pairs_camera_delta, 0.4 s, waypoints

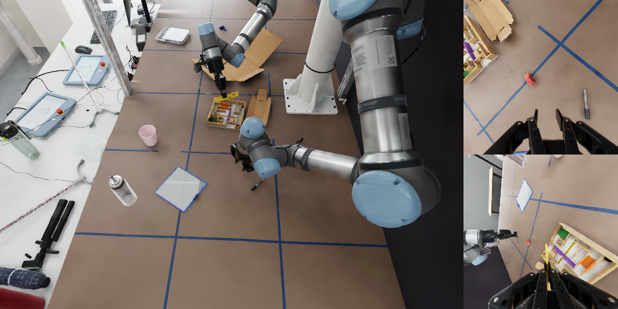R -37 -284 1275, 27 94 23, -27 -15 95, 4. L 39 45 1139, -9 43 90, 65 71 -28, 43. Camera 1020, -1 -57 -82

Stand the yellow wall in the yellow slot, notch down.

R: position x=+0 y=+0 z=+0 rotation rx=+0.2 ry=+0.0 rz=+0.0 grip=-4 | L: position x=+50 y=+79 z=-48 rotation rx=-9.0 ry=+1.5 rz=-8.5 grip=-1
